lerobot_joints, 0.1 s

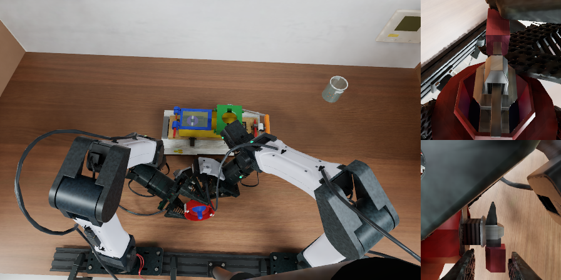R joints 36 98 57 -40 -47 -52, 179 33 95, -35 64 -68, 93 16 -33, 25. L joints -14 104 45 -75 68 15, 129 58 114, -46 -85 -26, 34 -44 83, 79. Camera -32 33 836, 45 0 -89, 3 -100 2
{"right_j1.pos": 36.4, "right_j2.pos": 98.4, "right_j3.pos": 56.9, "right_j4.pos": -39.9, "right_j5.pos": -46.6, "right_j6.pos": -52.1, "right_grip.pos": 28, "left_j1.pos": -13.6, "left_j2.pos": 104.0, "left_j3.pos": 45.1, "left_j4.pos": -75.3, "left_j5.pos": 68.1, "left_j6.pos": 15.1, "left_grip.pos": 89}

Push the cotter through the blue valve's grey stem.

{"right_j1.pos": 33.9, "right_j2.pos": 97.3, "right_j3.pos": 58.1, "right_j4.pos": -43.7, "right_j5.pos": -46.4, "right_j6.pos": -55.2, "right_grip.pos": 28, "left_j1.pos": -13.6, "left_j2.pos": 104.0, "left_j3.pos": 45.1, "left_j4.pos": -75.3, "left_j5.pos": 68.1, "left_j6.pos": 15.1, "left_grip.pos": 42}
